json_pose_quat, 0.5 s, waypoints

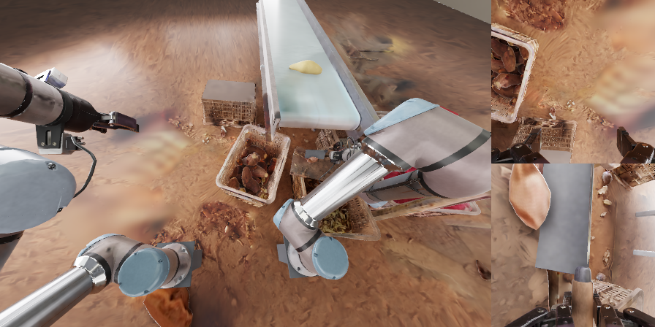R 548 -614 47, 66 -10 -74, 74 -2 67, 26. L 371 337 473, 48 -3 -88, 3 100 -1, 87. Camera 47 -1 812, 49 -6 -87, -6 -100 3
{"right": {"position": [0.548, -0.614, 0.047], "rotation": [0.285, 0.678, 0.640, 0.221], "gripper": 0.026}, "left": {"position": [0.371, 0.337, 0.473], "rotation": [0.247, 0.015, 0.969, -0.010], "gripper": 0.087}}

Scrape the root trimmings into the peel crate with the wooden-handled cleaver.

{"right": {"position": [0.437, -0.600, 0.043], "rotation": [0.286, 0.677, 0.640, 0.221], "gripper": 0.000}}
